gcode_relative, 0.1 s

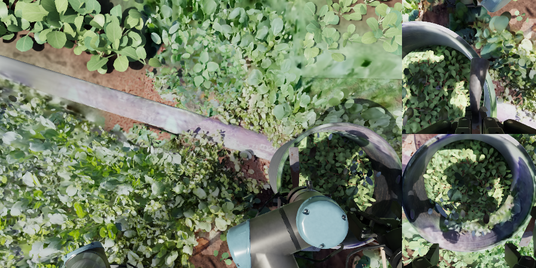R 378 -368 527, 49 -1 -87, 1 100 -1, 88. L 382 -226 438, 3 -15 -99, -4 99 -15, 13. Camera 461 -5 1225, 9 3 -100, 3 -100 -3

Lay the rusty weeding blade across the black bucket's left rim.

T2 G91 G1 X-0.3 Y-0.2 Z-2.4 A0.0 B0.0 C0.0 S0.4
